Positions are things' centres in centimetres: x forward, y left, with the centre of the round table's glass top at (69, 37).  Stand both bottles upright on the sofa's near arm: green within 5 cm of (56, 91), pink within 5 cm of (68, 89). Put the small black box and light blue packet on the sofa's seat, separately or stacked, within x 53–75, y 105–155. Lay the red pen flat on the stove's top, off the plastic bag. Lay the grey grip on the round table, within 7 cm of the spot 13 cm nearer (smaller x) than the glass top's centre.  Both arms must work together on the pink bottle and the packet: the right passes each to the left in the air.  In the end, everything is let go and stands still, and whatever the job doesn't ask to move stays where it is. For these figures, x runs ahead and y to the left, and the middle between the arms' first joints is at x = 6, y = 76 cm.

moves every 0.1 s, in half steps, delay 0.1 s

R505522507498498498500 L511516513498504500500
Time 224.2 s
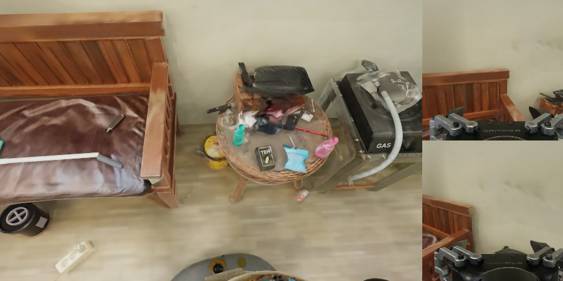C560 R603584321444525579582501558104e629597178 L388588271518526595598500481104e422602132

R511542511496496498500 L521532529498506502500
R521582525493494495495 L544564554494514501494
R530608532489492493495e536526540 L560584572492518503494e455492527
R532626536487490492493e542536551 L569596581492522503491e439498537
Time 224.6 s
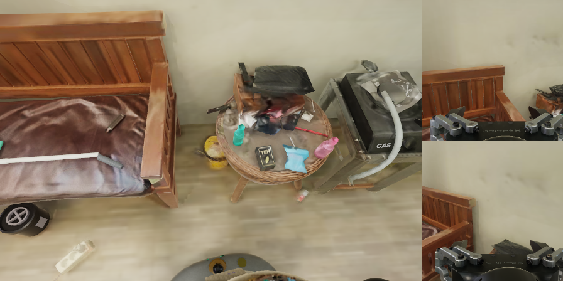C560 R606596324442530576580499560102e632597181 L393596279523528593597501476101e417602134

R534622536489490493495 L571600581492522503494
R534626536489490491494 L573600583492522501492
R536628536487492490500e535530559 L575598581490522501495
R536630536487492492495e535538561 L577596580490522501493e414530579
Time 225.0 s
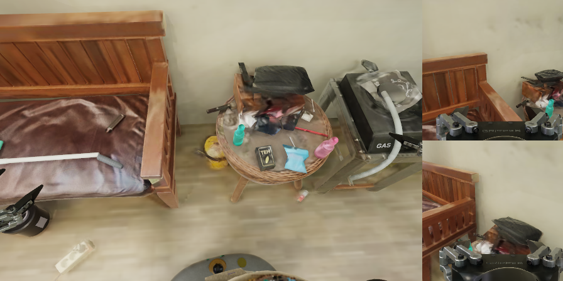C560 R612622332440540569575499566095e639601192 L406615295535534587592502462092e404603144

R534624538491490493500 L579592578492520503495e417540587
R536628534489492491500 L590582575492520503494
R536632532487492490500 L596580572492522503500
R536634532487492490500e524522573 L603578568492520503495
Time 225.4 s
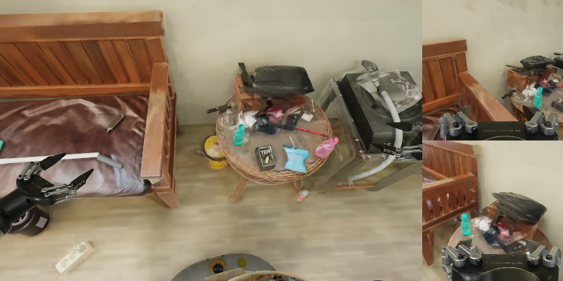C560 R619650340438550560569499572091e646606207 L424635313547541578585502448084e386608165

R536634532489492491500e521526577 L603574566491518505500
R536628534491492491500 L612566559491518505500e451530623
R538632533489492489500 L616562558491518505500
R537630530489494489500 L620552554491518505500
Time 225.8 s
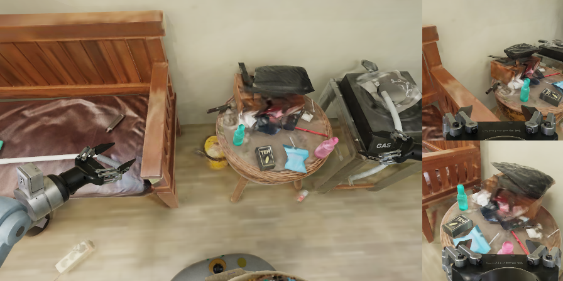C560 R624677347437558552563499577091e650609223 L446648327554547570578501438081e376613190

R537626529489494491500 L620548554491516505500
R530594520491496493500 L621548552491514505500
R525566513495498493500 L621552550491514507500
R517530506 L615560552493514507500e519494647
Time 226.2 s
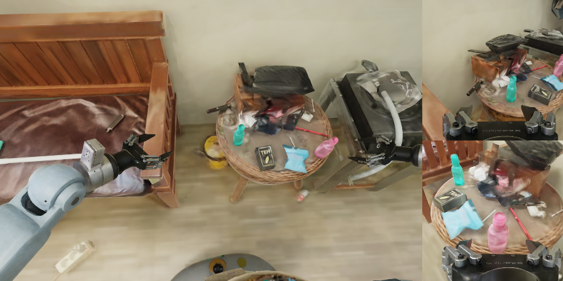C560 R628695351438563547560500580091e650609237 L467657336558552562572501431081e374616215

R508512501 L610568555493512505500e531486645
R504502500 L596580558493510507500
L592586559493508507500
Re500508496 L582598560493506507500
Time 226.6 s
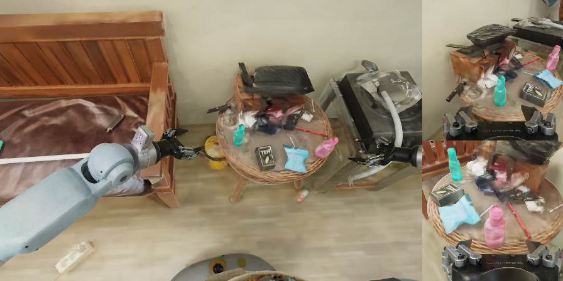C560 R630697352439564546560500580091e650610240 L492672349561558554566501424081e382617246

Re501510494 L575604561493506505500e567506613
L567606560493506505500e570502603
L557604559495504507500
L543576545497502506500
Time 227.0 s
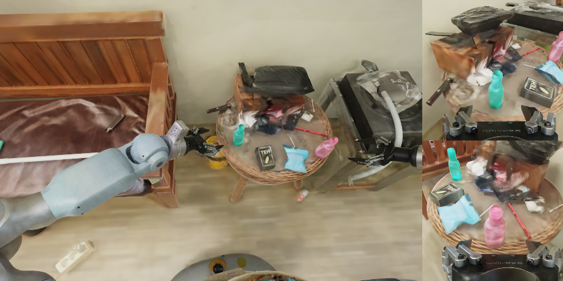C560 R630697352439564546560500580091e650611239 L506689359562561549562500422081e393619264

L529556528e543502545
L510524517e523490523
L499510508
L496502504
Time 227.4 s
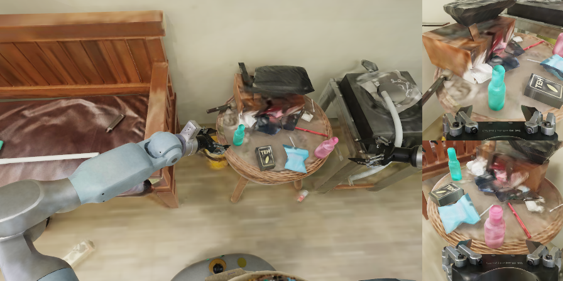C560 R630697352439564546560500580091e650611239 L511698364561563548561501421081e401621273

hold
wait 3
R487508507 L515506508498502500500
R476518513 L532512518
R446534528 L555532531
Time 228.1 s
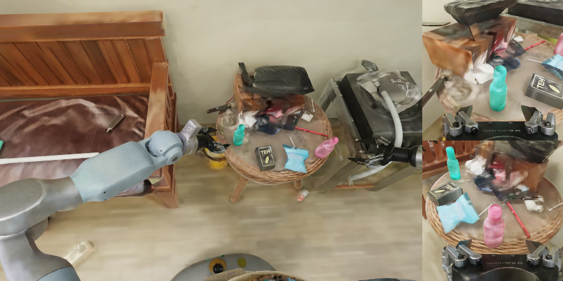C560 R630698352440565547561499579091e650611241 L513699365561563547561500421081e403621275

R429548538 L568548542e574518553
R430550534 L563554544e577518551
R442548527 L545556544
R461538520 L528546534
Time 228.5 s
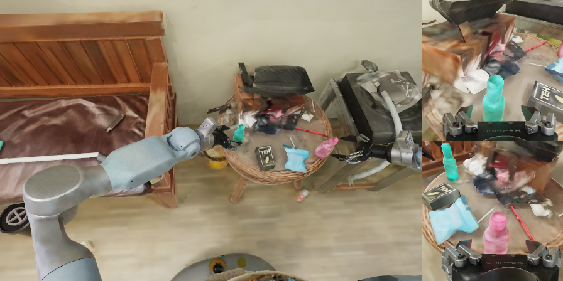C560 R618707360439564547561499579091e649611249 L526707372562563547560500420081e416625283

R470530515 L521536523
R489514507498500500460 L511516513498498502460
R496506502498500500460 L502506504498500502460e509494505
R500500500500502500460 L500500500500500500460
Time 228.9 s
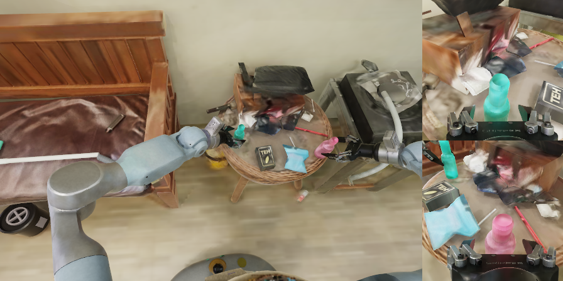C560 R613712362439565546560500580062e648611255 L530713376561564547561500421053e423628286

R500500502500500502460 L500500502500500500460
R498500500500500502460 L500502500500500500460
R498500502500500500460 L500502498500500500460
R498500502500500500460 L500502498500500500460
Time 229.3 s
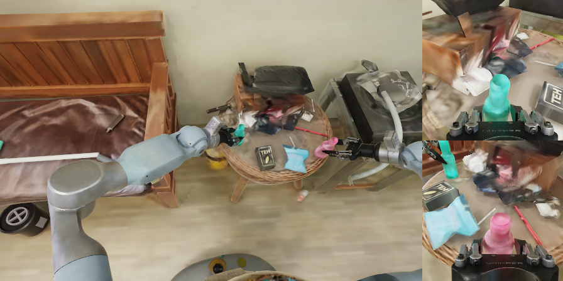C560 R614712362439565546561500579052e648611255 L530713377561564547561500421044e423627287

hold
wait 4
R500476500 L498478498
R500454500 L496454498
R498408504 L492404501
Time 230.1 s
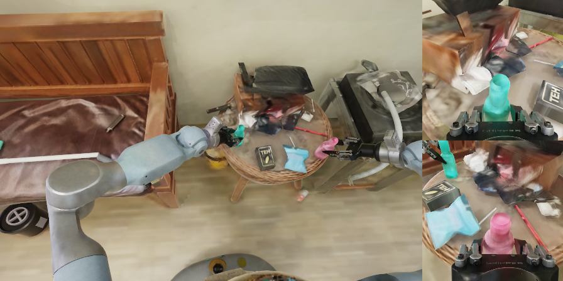C560 R614710362439566545561501580052e648611253 L529712375561565546561500421043e421625286

R493378505 L490368503
R473368503506496503490 L475354491
R454378495506492503490 L460358477
R418410474504484500490 L434380458
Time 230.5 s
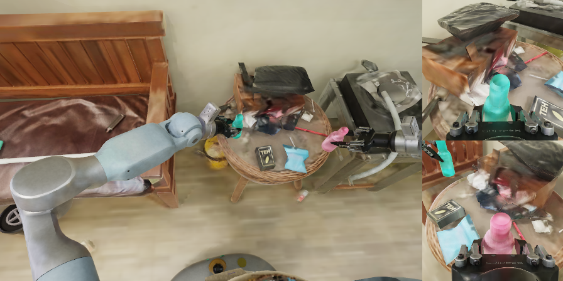C560 R612689361439566544560502580052e650612242 L524690373560565546561499421043e413614282

R398434464504478500490 L422392444e420422430
R375458451502474500490 L409418431e417428416
R371470449502474500490 L406430426
R365476446502472500490 L400440424
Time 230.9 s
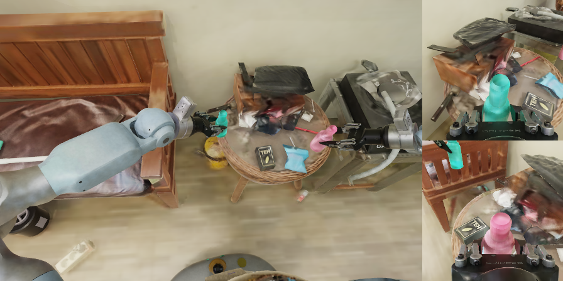C560 R589678351432565534546501589052e650613238 L504670360560564547562500421043e395600265

R367478446502472500490 L400440424
R367480446502472500490 L396446429e437466382
R368482444502472500490 L391452435e448474377
R368482444502472500490 L380468442
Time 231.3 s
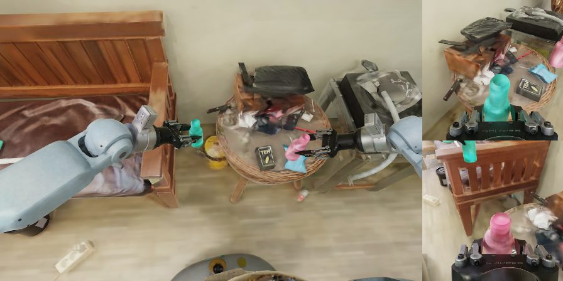C560 R566675342427565523531501595052e650613240 L485662347561564546561499421043e383596245

R368482442502472500490 L375478447
R368484442502474502490 L378496457
R370486442502474502490 L381502466
R372490441500472500490 L408506481
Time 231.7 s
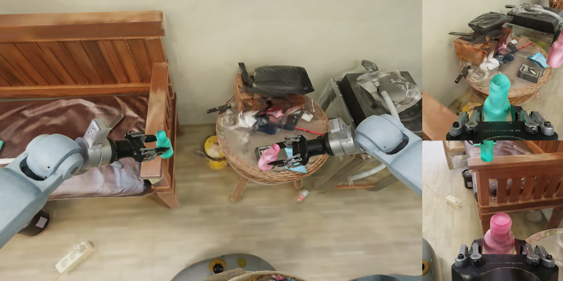C560 R541673331424564510513500599052e649611250 L461661336561565546560500420043e376598223

R372492441500472500490 L432502494
R376490443502474500490 L472496499
R384492446502474500490 L487494505
R414494458500480500490 L500492504e502486502
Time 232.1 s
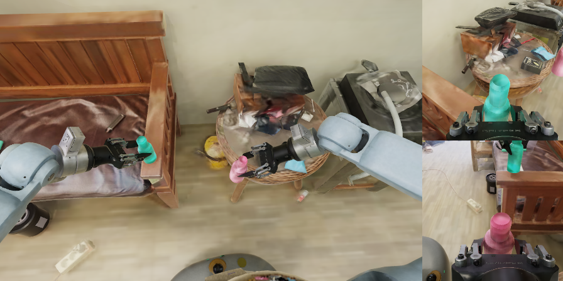C560 R515671320424565495494500600052e644610266 L449662334561564546561499421043e374601215

R443496473500488500490e476508548 L500492504e502484502
R475498491e490510519 L497492506
R490498497 L499492506
L500496504
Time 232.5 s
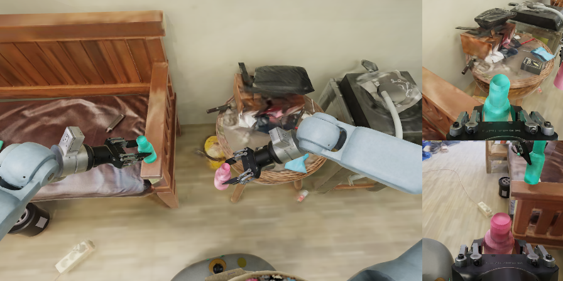C560 R505671315424564489487501599052e639610275 L450662334561564547561500421043e374599215

hold
hold
hold
hold
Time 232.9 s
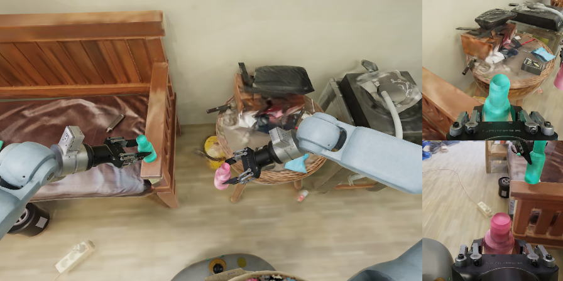C560 R505671315424564489487500599052e639610275 L449662334561564547561500421043e374599215

hold
L500512500
L502526500
L502536496
L502534496
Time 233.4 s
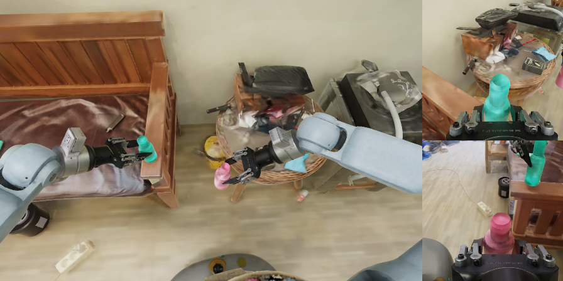C560 R505671315424564490487500599052e639610275 L450664334561564547561500421043e374599215

L502520496500500500530
L502510496500500500530
L502502496500500500527
L502504496498500500511
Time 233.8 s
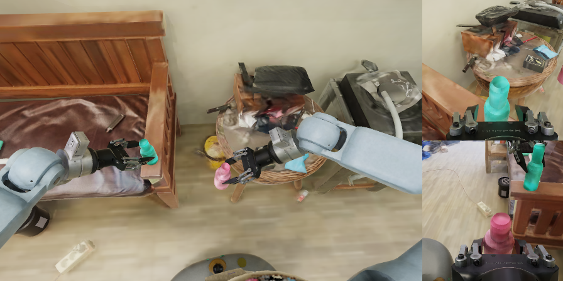C560 R505671315424564490487500599052e639610275 L450667334561564548562500421070e374600216

L502504496
L500504496
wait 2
L489488489
L476472479
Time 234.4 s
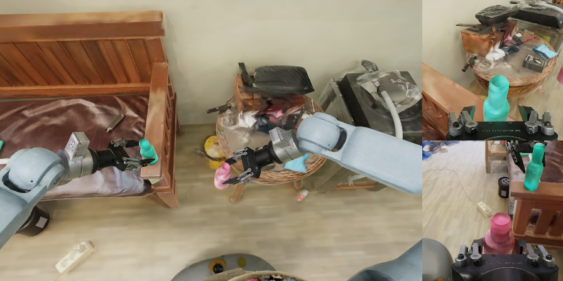C560 R505671315424564490487500599052e639610275 L450667334561564547561500421072e374600215

L462450467502502500500
L457438457
L484444446502508500505
L517456440502516500505
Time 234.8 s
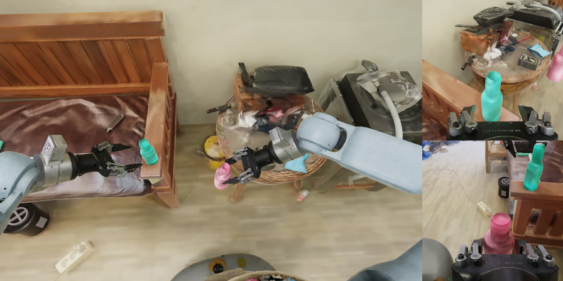C560 R505671315424564490487500599052e639610275 L443659325562564545560499420073e374603205

L561470427502524500510
L584478419502528498507
L609498432500526498508
L618514457502518500500
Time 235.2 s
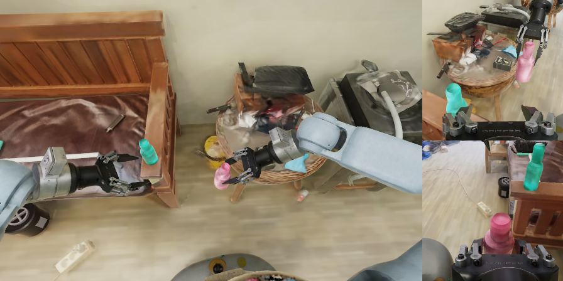C560 R505671315424564490487500599052e639610275 L455654311568564536546500411082e374605201

L627532479500512502500
L628544493498508500500
L621548500498506500500
L613548499
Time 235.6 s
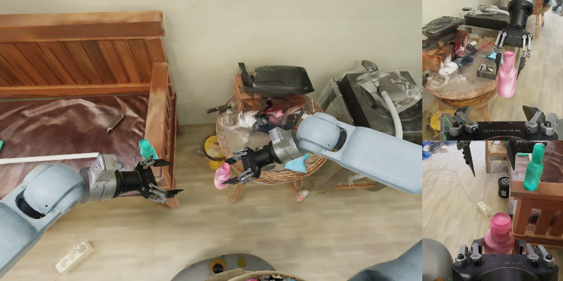C560 R505671315424564490487500599052e639610275 L479660310570563532541500409086e374599213

L585536498
L557524497500504500500
L526510501e511484529
L510502499e507486513
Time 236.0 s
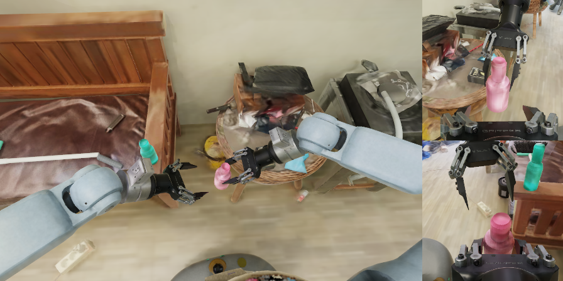C560 R505671315424564490487500599052e639610275 L494666310571564530539500408086e377595227

hold
hold
hold
L517518508
L535536514
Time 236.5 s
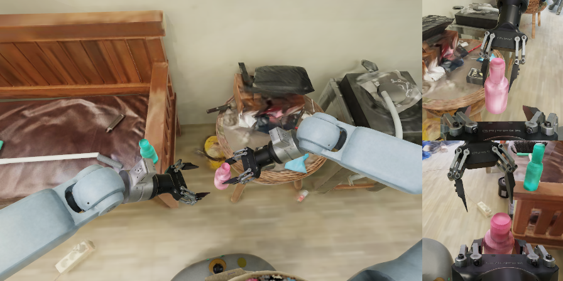C560 R505671315424564490487500599052e639610275 L495667310571563530539501408086e378594230

L554560518
L564570524
L554560518
L538542517
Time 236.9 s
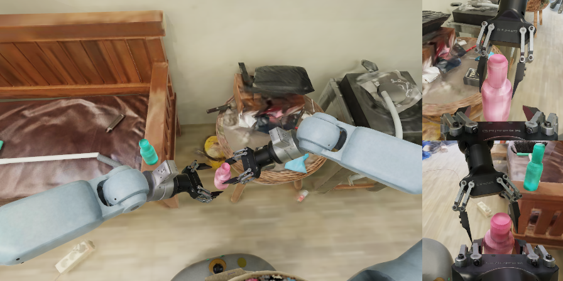C560 R505671315424564490487500599052e639610275 L506677314571564530539501408086e383594245

L519518512498500500460
L505506507500500500460
L497500506500500500460
L498500502500500500460
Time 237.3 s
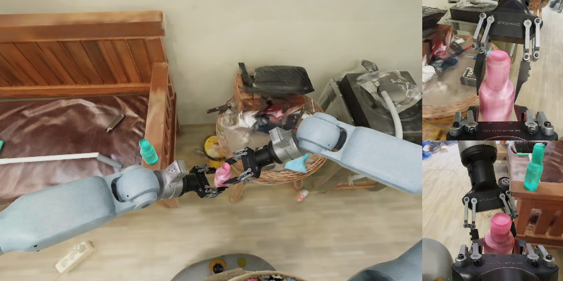C560 R505671315424565490487500599052e639610275 L510681315571564530538500408055e386596251

L500500500500500500460
L500500500500500500460
L500500500500500500460
hold
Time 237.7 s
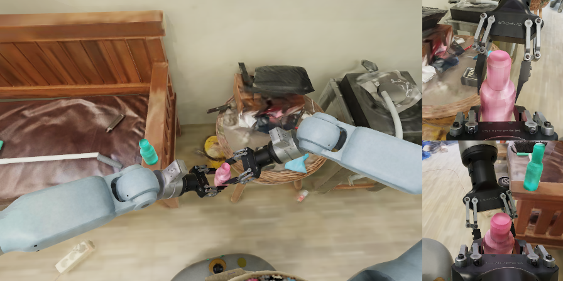C560 R505671315424565490487500599052e639610275 L510681316571564530538500408052e386596251

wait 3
R500498500500500500514
R500498500500500500508
R500500500500500500506
hold
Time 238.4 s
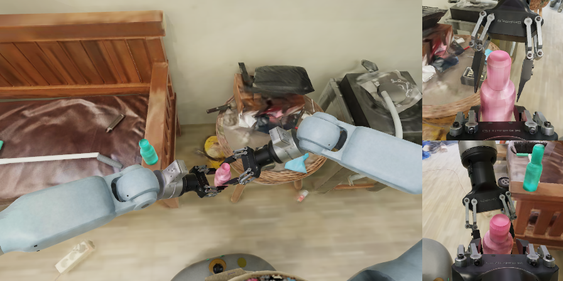C560 R505670315424564490487500599060e640610275 L510681315571564530538500408052e386596251

hold
hold
R518488500500500500514
R536472502500500500514
R559462515500510498513 L491488521
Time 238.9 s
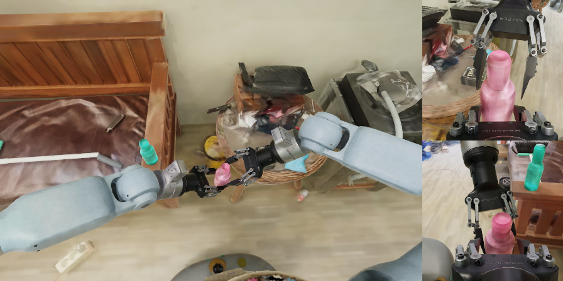C560 R508669314424564489486501599067e641610273 L510681315571564530538500408052e386596251

R572460523500520496505 L481480540
R570486524501534494508 L464462582
R560510523501546494506 L453450605
R552530516497552492510 L443438626
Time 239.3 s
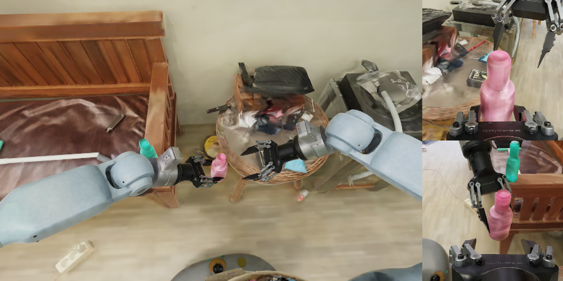C560 R523665321426567508511500599080e647611256 L504675327572564528537499407052e387593252

R549542514495554491507 L438438630
R545548513495552491509 L429444627e515496524
R545552511495554491506 L419450625e515502526
R545554513495554491506 L402464613
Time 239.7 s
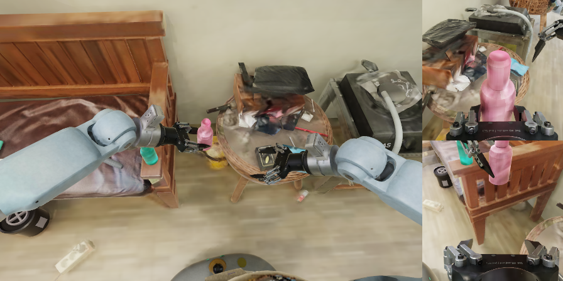C560 R533673326437571531546501589089e650612244 L494665347572564528537499407052e390591256

R545558509493552493500 L391474604
R547560512491554493500 L374496582
R547562514491554493500 L364512564
R543562513491552493500 L364534544
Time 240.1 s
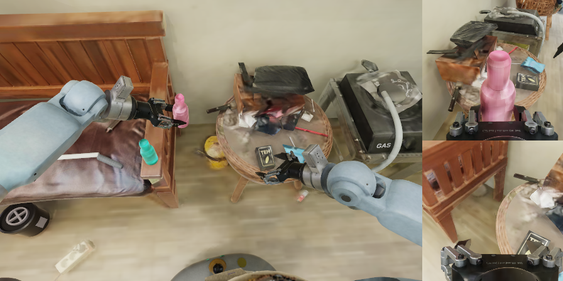C560 R544684331458576550578501563093e650612243 L473662363572563528537500407052e392592259

R545564513491554495500 L369542535
R543562513491552495500 L403542519
R543562513491548495500 L434536510e492532499
R533548512493536495500 L473520503e494522499
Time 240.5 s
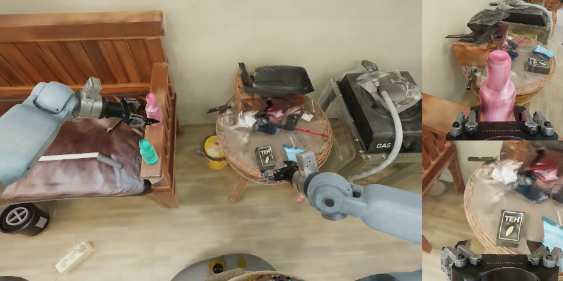C560 R554697336485580557597501524093e647611257 L450670369571564529538500407052e391597260

R525536509494524497500 L492504503
R511516505498512498500 L502496502
R506508503
hold
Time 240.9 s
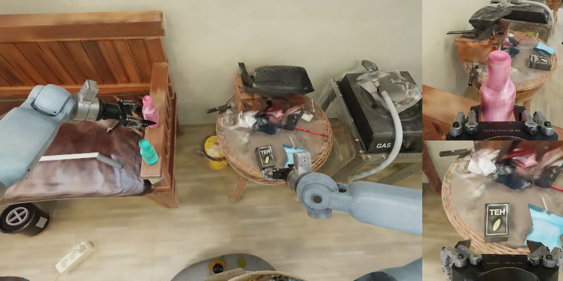C560 R557701337492582557599500514093e645612264 L449671369571564530538500408052e390599260

hold
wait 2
R501516510 L500512500
R497530522 L500526500
R495558542 L498534500
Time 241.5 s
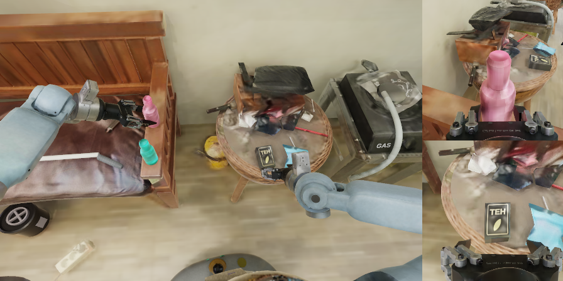C560 R557703338492582557599500513093e643612267 L449672369571564530538500408052e390600260

R493578556500502500500 L498534500
R500580554 L496522500
R502568551500504498500 L498512500
R502550538e470498549 L498504502
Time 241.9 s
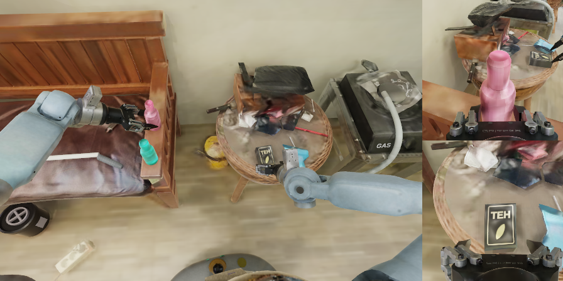C560 R555719349493582557599500512093e637615279 L449676369571564530538500408052e391602261

R501538528e475492539
R502516516500500500460 L498502500500500500530
R503502508500500500460 L498502500500500500530
R500496504500500500460 L498502500500498502527
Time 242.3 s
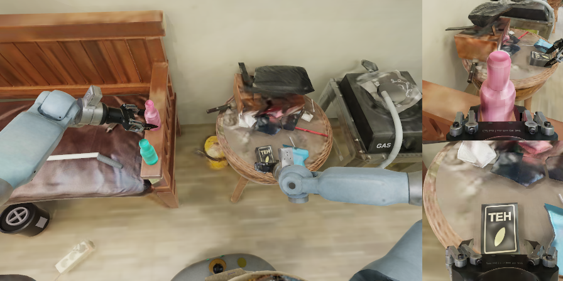C560 R555724352493582557599500512074e634615284 L449676369571563530538500408062e391602261

R500498502500500500460 L498502498500498502510
R500498502500500500460 L500502496
R500498502500500500460
R500498502500500500460
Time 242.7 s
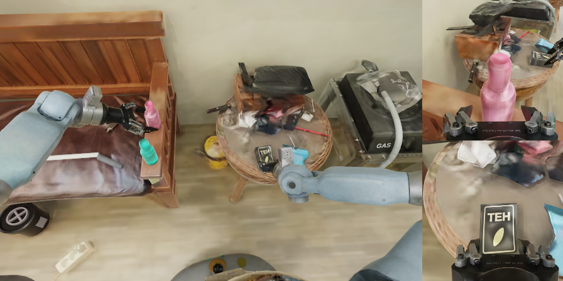C560 R555723352493582556599500511061e634615284 L449676369571564530539501408081e390601260

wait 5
R500478502 L483484494
R500456502 L465468486
R490416497502494500490 L436440476
R483390490502488500490 L417422466
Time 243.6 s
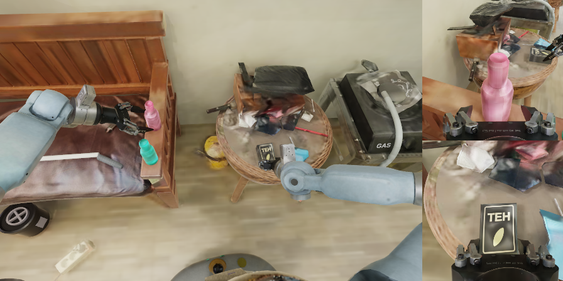C560 R556718352494583556599499512061e636613281 L444673366571564530539500408081e389600257

R464384480502472502490 L424416463500500498500
R449394470502458502490 L442422459
R442418463502450502490 L489426440502504500506
R438434461504446502490 L525424422502508500506
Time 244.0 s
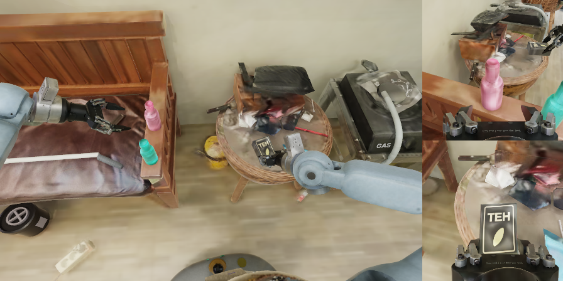C560 R548697347481583553594500534061e642609271 L431657358571564530539500408081e384595247

R443452457502446502490 L557422406500510500510
R443458457500446502490 L566422397500510500507
R442460459500446500490 L581434395502512500509
R446462463502446500490 L593450398502514500506
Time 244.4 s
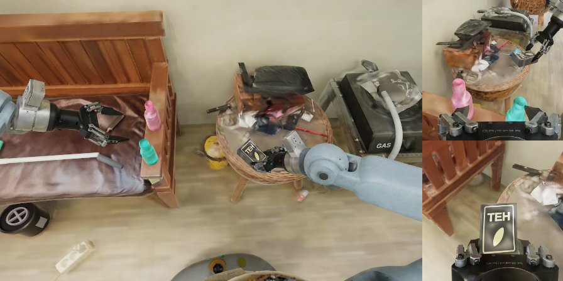C560 R535688338461582541573501568061e644607264 L440643340572564526535500406092e379591231

R448464462502444498490 L610486406502514500505
R452466464502446498490 L618514417502512498500e490520469
R450468464502448500490 L624544424498512498500e493522489
R448470464500448500490 L622558436498512500500
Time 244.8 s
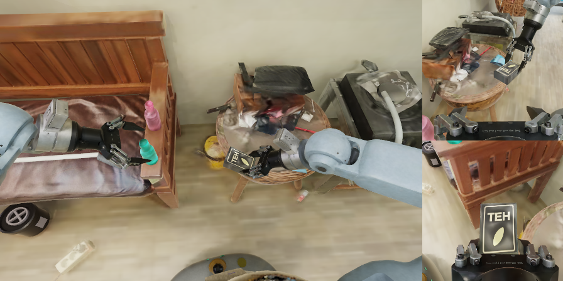C560 R524681328447582523540500592061e641597269 L461642324574564522528501404097e377592222

R446470463500446500490e454422551 L618564441498510500500
R446470465502446500490e443414556 L613562443498510500500
R455476469502450496490 L584546454498508500500
R455476469500452498490 L559532465498508500500
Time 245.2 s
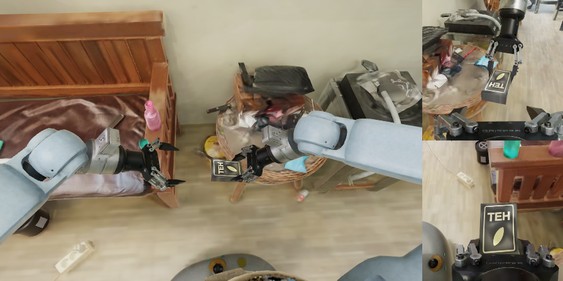C560 R512674319442582501502500600061e633585278 L482653314575564518523501403097e377594225

R466482478500464500490 L528514485
R479492487500478500490 L513504493
R491498493500490500490
R496500498
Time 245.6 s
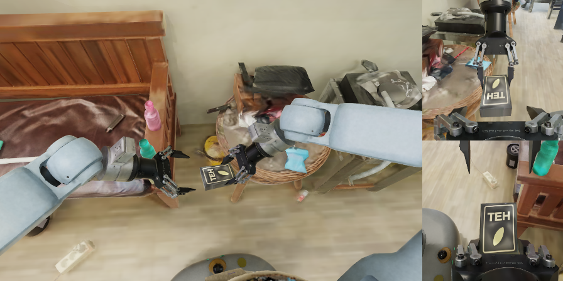C560 R506671315444582488479500598061e625578285 L487656311575564516521500402097e377594228

hold
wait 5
L512520501
L526538503
L546560501
